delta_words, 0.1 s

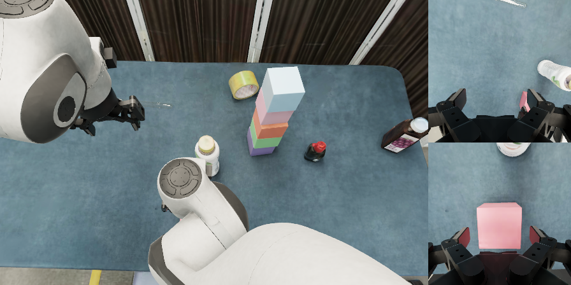R -54 774 127, 0 100 1, 100 0 -6, 85. L -213 563 267, 0 100 -1, 99 0 14, 85. Camera 869, 0 92 38, 100 0 0

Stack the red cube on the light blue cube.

R left 2 down 31 away 5 tipaway 0 L right 0
